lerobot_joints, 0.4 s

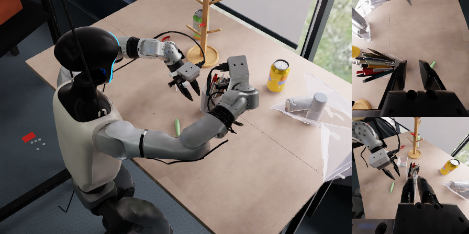R joints -97 -69 67 30 68 29 62, 379 -113 244, 36 78 -50, 90 -43 -2, 8. L joints -81 40 -54 6 -34 48 -47, 335 -17 130, 17 -65 -74, -98 -9 -15, 26. Camera -222 -687 1069, 37 52 -77, 81 -58 0
{"right_j1.pos": -96.7, "right_j2.pos": -69.2, "right_j3.pos": 67.1, "right_j4.pos": 29.6, "right_j5.pos": 67.7, "right_j6.pos": 29.5, "right_j7.pos": 62.0, "right_grip.pos": 10, "left_j1.pos": -80.5, "left_j2.pos": 40.2, "left_j3.pos": -54.2, "left_j4.pos": 5.7, "left_j5.pos": -33.8, "left_j6.pos": 47.7, "left_j7.pos": -47.1, "left_grip.pos": 31}

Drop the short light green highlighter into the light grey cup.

{"right_j1.pos": -96.7, "right_j2.pos": -69.2, "right_j3.pos": 67.1, "right_j4.pos": 29.6, "right_j5.pos": 67.7, "right_j6.pos": 29.5, "right_j7.pos": 62.0, "right_grip.pos": 0, "left_j1.pos": -89.3, "left_j2.pos": 35.1, "left_j3.pos": -68.4, "left_j4.pos": 3.1, "left_j5.pos": -27.1, "left_j6.pos": 52.2, "left_j7.pos": -54.5, "left_grip.pos": 32}
